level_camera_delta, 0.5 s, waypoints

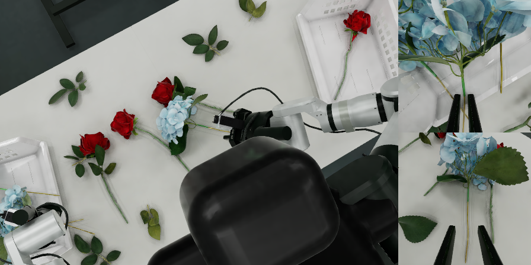R 93 1091 188, -57 82 10, 17 0 99, 38. L -438 1105 -83, -25 97 6, 26 0 97, 10. Camera 1175, 0 99 16, 100 0 0

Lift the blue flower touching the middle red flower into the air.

R481550506500498501492 L505484499500500500517
